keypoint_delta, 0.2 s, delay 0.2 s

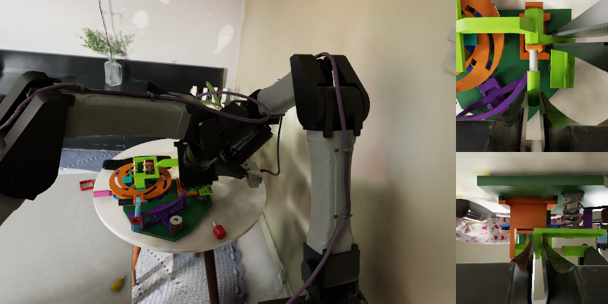R -17 491 643, -63 76 -16, 26 1 -97, 8. L -32 473 571, -17 76 63, 97 1 24, 13. Camera 560, 6 55 83, 99 -11 0

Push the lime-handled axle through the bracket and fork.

R500500500502500492498500508 L498500507488501497513502503
